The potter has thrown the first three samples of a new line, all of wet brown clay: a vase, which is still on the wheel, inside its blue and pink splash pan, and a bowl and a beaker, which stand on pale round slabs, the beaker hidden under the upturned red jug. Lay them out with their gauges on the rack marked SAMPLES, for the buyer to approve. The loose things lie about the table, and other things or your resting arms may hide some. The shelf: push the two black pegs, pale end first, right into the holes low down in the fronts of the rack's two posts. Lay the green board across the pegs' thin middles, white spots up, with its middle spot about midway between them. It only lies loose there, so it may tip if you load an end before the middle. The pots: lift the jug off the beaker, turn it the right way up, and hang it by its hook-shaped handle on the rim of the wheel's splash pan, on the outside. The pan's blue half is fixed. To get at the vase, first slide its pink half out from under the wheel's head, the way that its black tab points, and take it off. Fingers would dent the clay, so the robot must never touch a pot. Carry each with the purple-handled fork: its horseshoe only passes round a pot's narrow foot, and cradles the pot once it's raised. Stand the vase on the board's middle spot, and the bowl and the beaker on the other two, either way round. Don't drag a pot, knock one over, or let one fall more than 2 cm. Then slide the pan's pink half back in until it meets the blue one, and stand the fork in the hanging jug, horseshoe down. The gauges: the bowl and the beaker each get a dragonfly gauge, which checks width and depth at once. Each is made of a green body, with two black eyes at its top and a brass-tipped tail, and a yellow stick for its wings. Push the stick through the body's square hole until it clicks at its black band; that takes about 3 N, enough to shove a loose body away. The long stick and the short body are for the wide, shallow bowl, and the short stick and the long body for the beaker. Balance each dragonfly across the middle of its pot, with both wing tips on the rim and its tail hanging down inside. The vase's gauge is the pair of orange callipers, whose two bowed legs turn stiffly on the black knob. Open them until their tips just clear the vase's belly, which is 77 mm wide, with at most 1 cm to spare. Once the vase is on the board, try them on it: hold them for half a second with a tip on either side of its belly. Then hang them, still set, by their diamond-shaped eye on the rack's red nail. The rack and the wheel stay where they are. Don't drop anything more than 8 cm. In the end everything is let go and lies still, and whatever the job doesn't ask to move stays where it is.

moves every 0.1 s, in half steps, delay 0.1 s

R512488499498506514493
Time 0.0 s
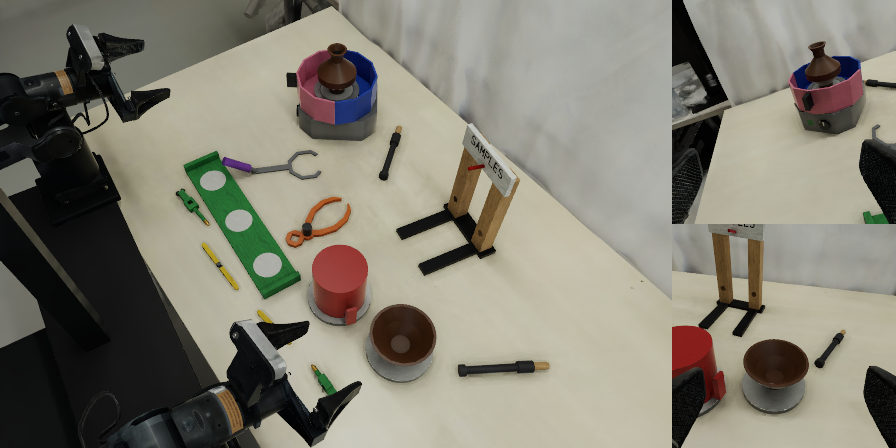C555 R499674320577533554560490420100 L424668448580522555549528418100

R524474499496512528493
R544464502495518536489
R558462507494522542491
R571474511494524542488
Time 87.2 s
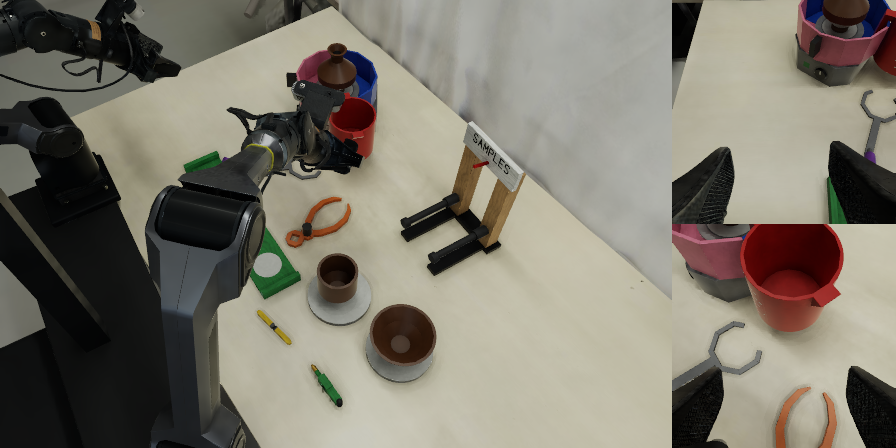C555 R496687416523580556591503458077 L428669455559567545560501420060

R480520437485520506490
R475520431483522508490
R470524417483526510495
R481520439485520506500
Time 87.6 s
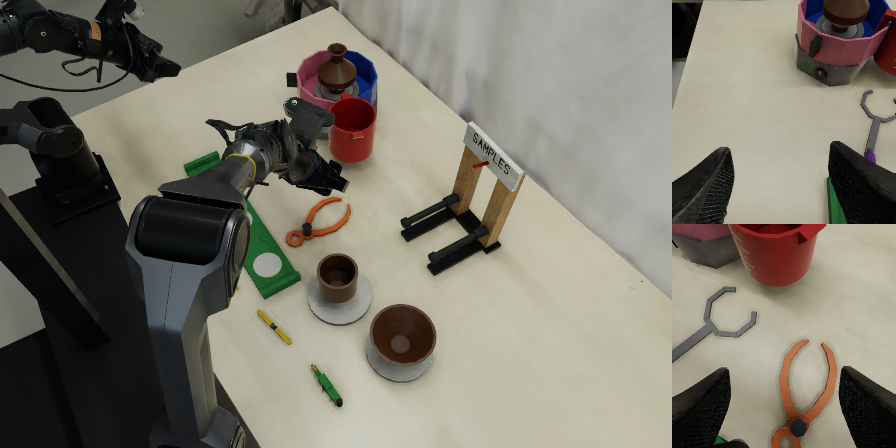C555 R491690406524584548585505448068 L428669455559567545560501420060

R480520437485520506490
R477520430483522508490
R470524415482528509495
R482520436485520506500
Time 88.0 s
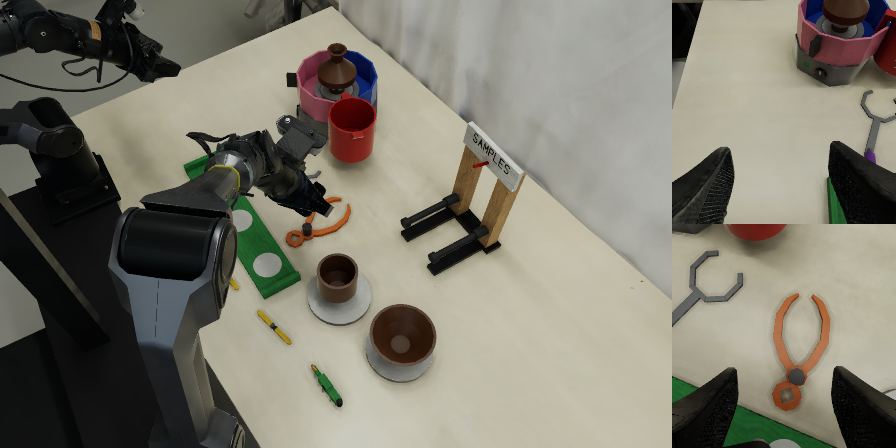C555 R486692396524589540578506438059 L428669455559567545560501420060

R482520436485520506491
R477520430483522508491
R468524414480528510495
R476520433483524508500
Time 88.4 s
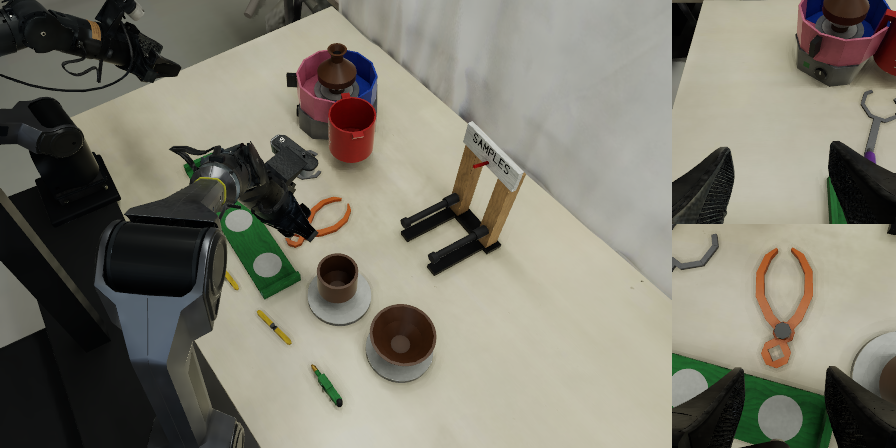C555 R482694387524592532571506430050 L428669455559567545560501420060

R479524433483524508490
R480524434483522508491
R478526431483522508500
R481522439485520506500
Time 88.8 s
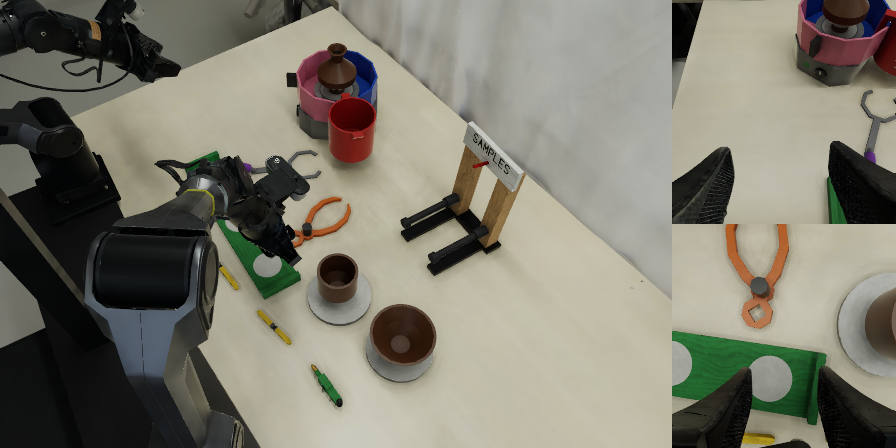C555 R477697378522595524563505422041 L428669455559567545560501420060

R487518447486518505500
R495522461488514504500
R500524470490512503500
R503524475490508500500
